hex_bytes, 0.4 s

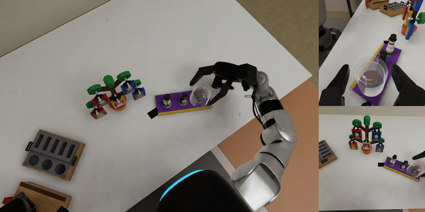R 136 687 283, -67 50 -55, -63 0 77, 80, tips -5 51 146, -3 147 143, -47 55 75. L -387 708 -91, -17 98 -11, -46 2 89, 17, tips 11 89 133, 12 126 132, 55 59 66. Camera 765, -1 95 32, 100 1 0

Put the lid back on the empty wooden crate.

8798076357E67F97F917E80080080080080080080080080086490A6998298197BDECA800800800800800800800800800
